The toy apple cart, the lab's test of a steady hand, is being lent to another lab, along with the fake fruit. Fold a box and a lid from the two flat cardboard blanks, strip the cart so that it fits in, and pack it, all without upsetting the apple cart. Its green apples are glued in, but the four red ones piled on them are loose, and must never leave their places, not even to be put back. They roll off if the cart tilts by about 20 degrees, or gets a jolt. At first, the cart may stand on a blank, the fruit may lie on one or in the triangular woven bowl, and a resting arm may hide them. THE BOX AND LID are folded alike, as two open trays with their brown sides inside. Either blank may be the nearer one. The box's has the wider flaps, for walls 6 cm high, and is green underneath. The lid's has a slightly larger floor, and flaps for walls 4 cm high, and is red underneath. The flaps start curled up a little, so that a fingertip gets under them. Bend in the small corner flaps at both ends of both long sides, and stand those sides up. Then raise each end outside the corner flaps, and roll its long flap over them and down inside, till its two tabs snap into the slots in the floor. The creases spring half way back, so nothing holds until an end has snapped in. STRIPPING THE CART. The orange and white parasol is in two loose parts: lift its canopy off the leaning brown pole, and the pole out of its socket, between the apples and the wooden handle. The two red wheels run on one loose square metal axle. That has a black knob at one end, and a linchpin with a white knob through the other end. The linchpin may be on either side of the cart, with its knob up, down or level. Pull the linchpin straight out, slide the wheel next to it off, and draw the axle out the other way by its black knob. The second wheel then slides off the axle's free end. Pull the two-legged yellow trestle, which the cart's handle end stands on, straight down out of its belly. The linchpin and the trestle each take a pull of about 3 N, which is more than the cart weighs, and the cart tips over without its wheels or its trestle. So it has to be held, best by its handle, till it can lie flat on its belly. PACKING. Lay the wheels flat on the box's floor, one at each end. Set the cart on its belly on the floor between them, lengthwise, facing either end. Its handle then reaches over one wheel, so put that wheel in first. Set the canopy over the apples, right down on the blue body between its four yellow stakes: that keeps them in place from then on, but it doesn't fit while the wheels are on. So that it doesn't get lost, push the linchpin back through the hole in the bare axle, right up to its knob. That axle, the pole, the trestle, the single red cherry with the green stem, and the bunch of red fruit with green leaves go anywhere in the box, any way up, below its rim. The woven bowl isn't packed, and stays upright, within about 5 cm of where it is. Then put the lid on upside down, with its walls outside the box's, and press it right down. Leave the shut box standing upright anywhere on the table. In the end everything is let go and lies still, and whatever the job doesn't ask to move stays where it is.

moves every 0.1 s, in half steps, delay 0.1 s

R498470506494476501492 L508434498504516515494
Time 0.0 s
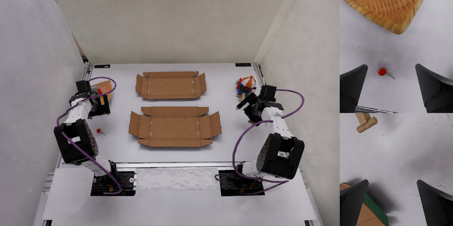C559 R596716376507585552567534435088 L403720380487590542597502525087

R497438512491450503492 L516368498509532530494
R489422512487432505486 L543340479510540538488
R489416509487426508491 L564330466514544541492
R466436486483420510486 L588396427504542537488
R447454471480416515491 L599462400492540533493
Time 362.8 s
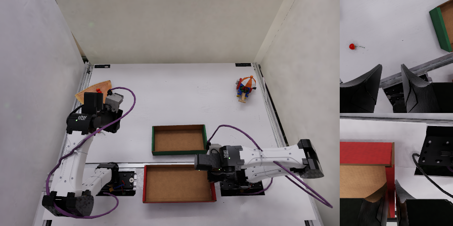C559 R544719292493599508600507502008 L439689348520582553592502461036

R498506503 L511504495499504494500
R498506503 L511504495
R498506503502500494492 L511504495
R498506503502498494492 L511504495
R498506503502498494492 L511504495
R497506501502498494492 L511504495
R497506501502498494492 L508504496
R497506501502498494492 L507502497
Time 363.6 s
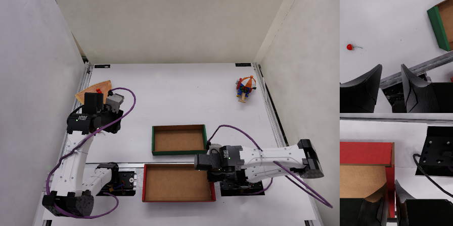C559 R544719292493599508600507501008 L440690348522583552592500460036

R499506502502498494492 L504500498
R499506502502498494492 L503498499
R499504502
hold
hold
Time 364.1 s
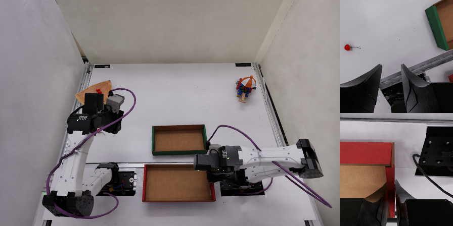C559 R544719292494599508600506501008 L440690347523583551592499460036

hold
hold
hold
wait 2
R497498501
R496498499
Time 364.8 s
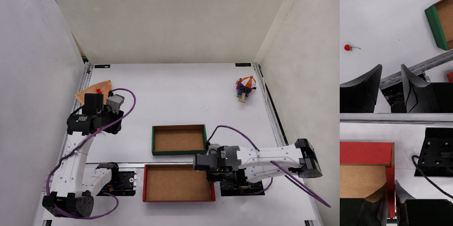C559 R544720293496600509600504501008 L440690347523582552592499460036

R496496499
R496526499
R496554499
R497568501
R501568498
R494544498
R490526500
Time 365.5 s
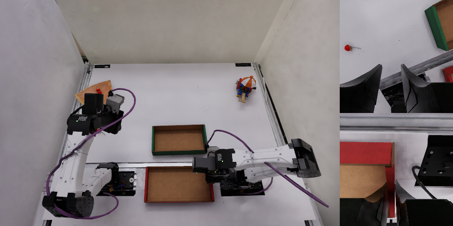C559 R544729293497600509600503501008 L440690347523582552592500460036

R494514498
R501512498
R506510499499500497528
R508510498501500496528
R511510498501500496525
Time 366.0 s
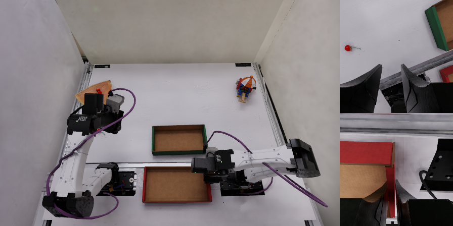C559 R542730293494599509600506501033 L440690347523582552592500460036

R513510499
R513508499
R513508499
R513508499
R512458501499500497500
R510410500500500500500
R513366499
R518346498
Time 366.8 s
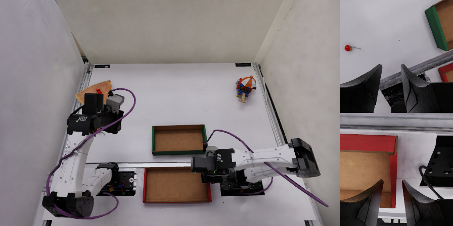C559 R540720293490599510600510502035 L440690347523582552592500460036

R536398498498500492500
R547454498500500483500
R559452516504500491500
R558416535508498506500
R564390565516504518500
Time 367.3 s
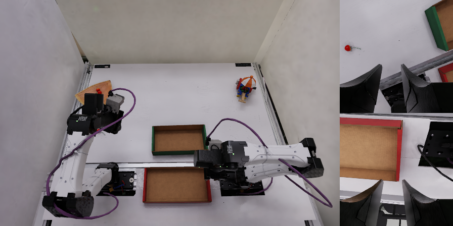C559 R542704294489599510599511502035 L440690347523582552592500460036

R574388591523512523500
R585434606527526514500
R584474611527536506500
R580492617532540503500
R572494622535540502500
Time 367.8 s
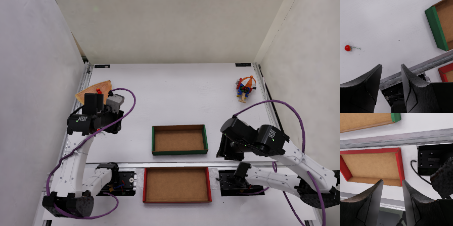C559 R555689316479592534593530476035 L440690347523582552592500460036

R563496628538530497500
R556494635541522494500
R557490640545514487505
R560488647547510481505
R564484655548506475500
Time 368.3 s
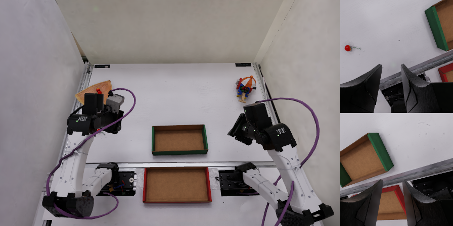C559 R570688339496582557586532460039 L440690347523582552592500460036

R568480663549504470500
R572476665550502466500
R573472666550502462500
R569470665550492462500
R566464663551486460500
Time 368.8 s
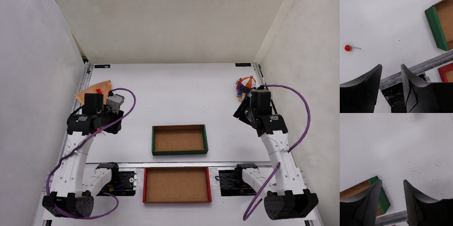C559 R582689366512568572589525462039 L440690347523582552592500460036

R574462662549490456500
R579454658550494452500
R576438658551502450500
R576428655552510448500
R581426654546514457500
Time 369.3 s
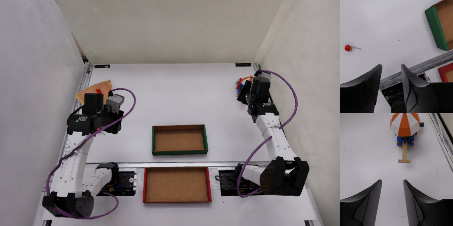C559 R594689393524549583594508468039 L440690347523582552592500460036

R590418656541516465500
R579412643537510477500
R567412623535504485500
R540426576527498489500
R521438543522496493500
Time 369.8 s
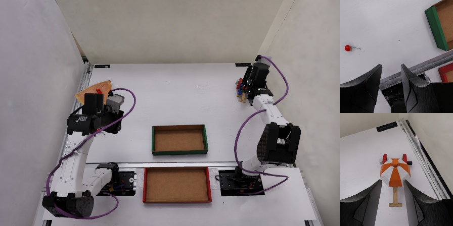C559 R606686416536536586593499462039 L440690347523582552592500460036

R509448523518494495500
R506452516517494497500
R503476509510498500500
R503500502504502501500
R504498501
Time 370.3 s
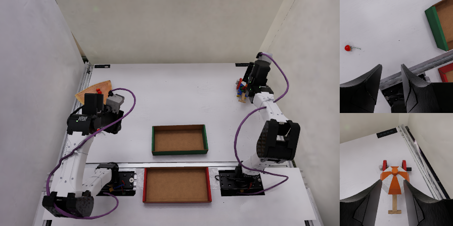C559 R606685417535535587593499463039 L440690347523582552592500460036

R504498501
R503498502
R503498502
hold
hold
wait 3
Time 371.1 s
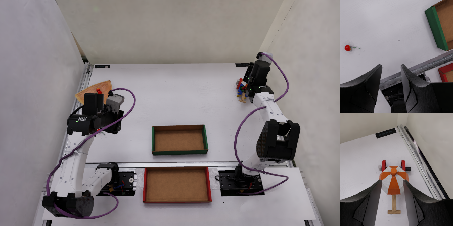C559 R607685417536535586592498462039 L440690347523582552592500460036

hold
R501496503
R501494503
R502496501
hold
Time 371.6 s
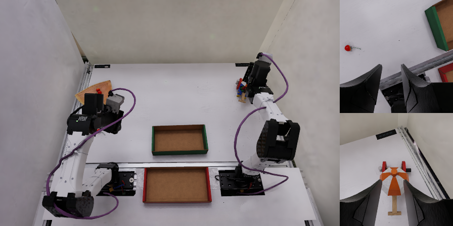C559 R607685417536534587592499462039 L440690347523582552592500460036

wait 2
R509488518504496501500
R516478537513494499500
R521488548511492498500
R521496555509492497500
R513500545508492496500
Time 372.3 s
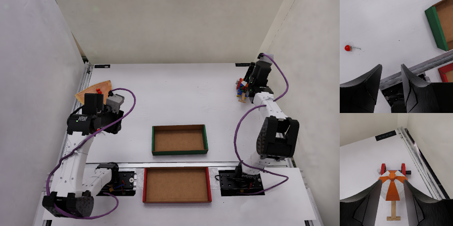C559 R610689421535534587593500462039 L440690347523582552592500460036

R509498537508494496500
R505496528508494496500
R504496522506496495500
R506496516505496496500
R505502513502496497500
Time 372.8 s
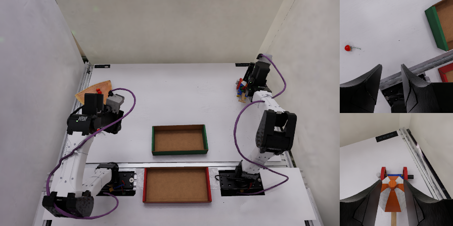C559 R610692425534532588593501464039 L440690347523582552592500460036

R505506511
R503512509
R503514507
R502512504
R502508504
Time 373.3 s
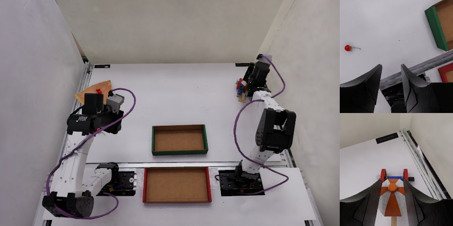C559 R611693426534531589593501464039 L440690347523582552592500460036

R502504504
R503504502
R500510500494500498500
R498514496493502500500
R498516496493502500500
R499514497493502500500
R498514496493502500500
R498514496493500500500
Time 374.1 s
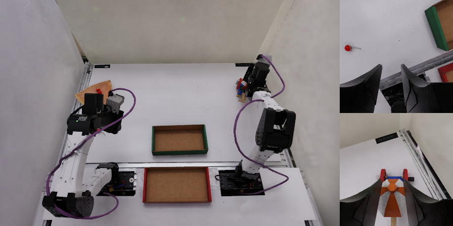C559 R611693426534531589593501463039 L440690347523582552592500460036

R498514496493500500500
R498514496493500500500
R497514498493500500500
R497514498493500500500
R497514498493500500500
R497512498
R497510498
R497508498
R498508499
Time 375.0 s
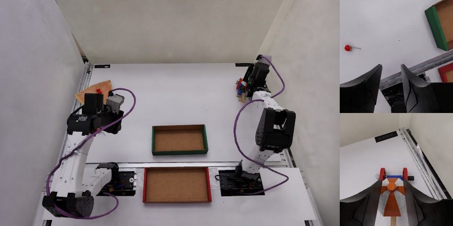C559 R611694426534532588593501463039 L440690347523582552592500460036

R498506499
R497504501
hold
hold
hold
R497500501498500499488
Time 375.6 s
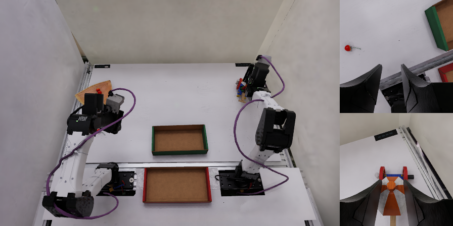C559 R611695426534533588593501463039 L440690347523582552592500460036

R496500502500500500488
R496496502501500498483
R496496502501498498491
R498496503501498498493
hold
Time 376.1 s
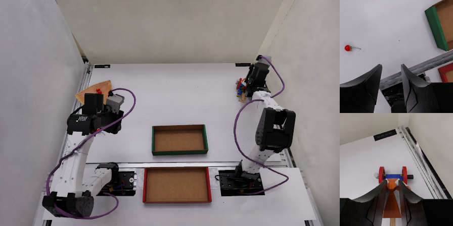C559 R612695426535533588593501463020 L440690347523582552592500460036

R494500501
R494500501
R496500502
R496500502500498500494
R494500501500498500494
R496500502500498500495
R496500502
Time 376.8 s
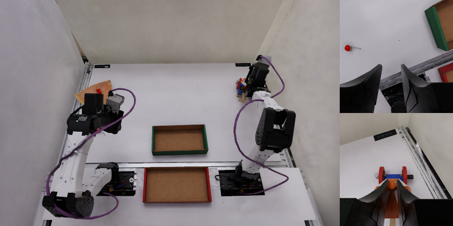C559 R612695426535533588593501463014 L440690347523582552592500460036

R496500502
R494500501
R494500501498498499493
R494502501498498499493
R494502501498498499494
R494500501
R497482508503498499490
R498462513506498499490
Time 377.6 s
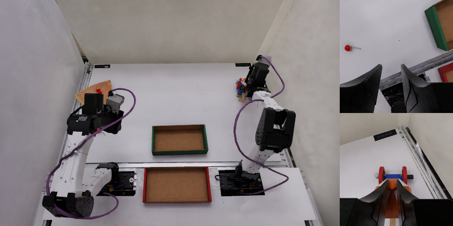C559 R612695426535533588593501463014 L440690347523582552592500460036

R500452514507498497490
R500444514507498497490
R500434514508496498490
R499430512508496498490
R501420513506496499490
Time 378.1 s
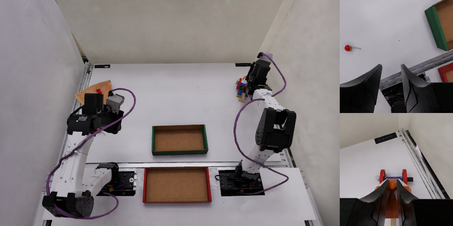C559 R612690427535533588593501463014 L440690347523582552592500460036

R504412515506494499490
R506400516504494498490
R509400516
R510432510
R509466504
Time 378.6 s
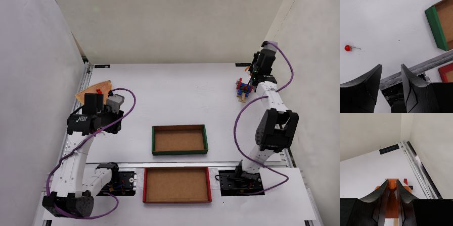C559 R612674431534529590593502464013 L440690347523582552592500460036

R508494498494498498490
R507500497
R506496499
R506490499501500498490
R506492499
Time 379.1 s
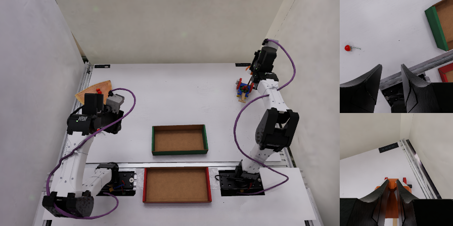C559 R612677430533533588593501464013 L440690347523582552592500460036

R505498496500502500490
R505504496
R503504495498502499490
R505504496
R505504496
R503504495
R503504495
R503504495
R503504495
R503504495
R502502497
R502500497
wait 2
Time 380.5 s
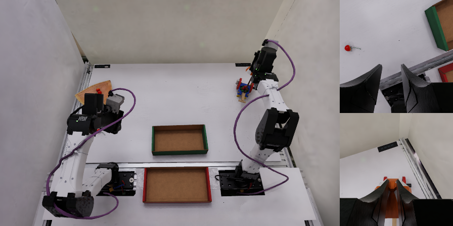C559 R612677430534534588593500463014 L440690347523582552592500460036

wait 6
R487476479506500499490
R471454461508500498490
R439450437510490500490
R411438425513480502490
R397444420516454501490
R399460421517430500490
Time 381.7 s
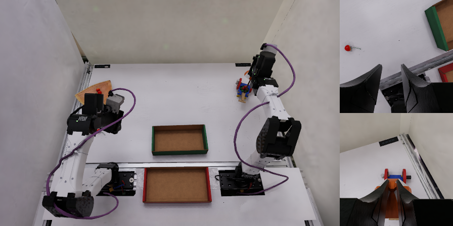C559 R604674418530532590595500468014 L440690347523582552592500460036

R406504431516414498490
R411532442517408500490
R413564458519404501490
R409580467521402502490
R409576467528400502490
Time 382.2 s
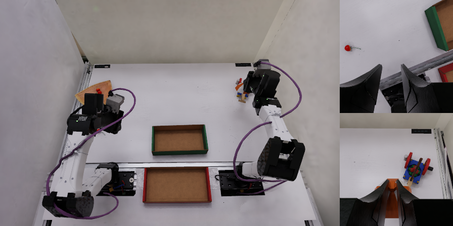C559 R591688404485533593599505514014 L440690347523582552592500460036

R413568465533402501490
R417566463540404501490
R422566459543408500490
R431570463545414502490
R445572467546422500490
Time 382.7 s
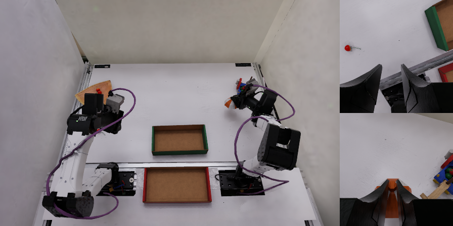C559 R580710397441521578581508558014 L440690347523582552592500460036

R461564479540442498490
R474554485534460496490
R481532492528476495490
R488520497523484494490
R492512497517488497490
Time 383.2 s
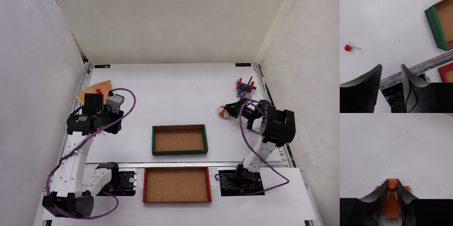C559 R576723395427513567568502574014 L440690347523582552592500460036

R492510494513490499490
R492506494508490498490
R493502493506492499490
R493500493503492502490
R493500493502492501490
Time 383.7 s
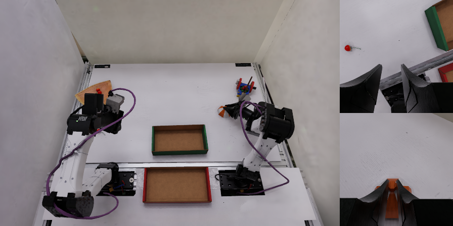C559 R576725395426510566566496575014 L440690347523582552592500460036

R490508490497494505521
R488516489488496507521
R500468483496494502519
R513418477504492501500
R513392487491512503500
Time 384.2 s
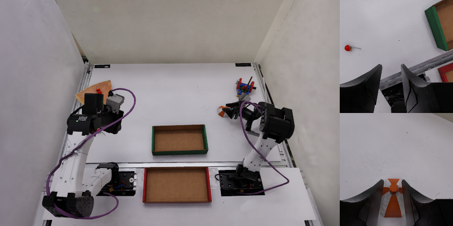C559 R576723395426511566566497575033 L440690347523582552592500460036

R513382499475532505500
R509408504454546510500
R512436508438556516500
R521456512431562516500
R533468512429568515500
